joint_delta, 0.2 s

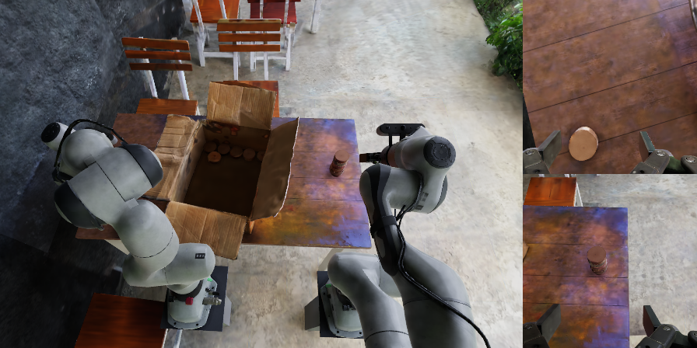R joints -5 -64 -5 -161 -1 126 -10, 356 -338 399, 50 -1 -87, 3 -100 3, 87. L joints 9 8 36 -131 -26 141 81, 422 653 166, 24 -8 -97, -28 -96 1, 84. Camera -188 20 1242, 49 2 -87, 5 -100 0

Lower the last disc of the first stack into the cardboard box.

L535567491527434507596501
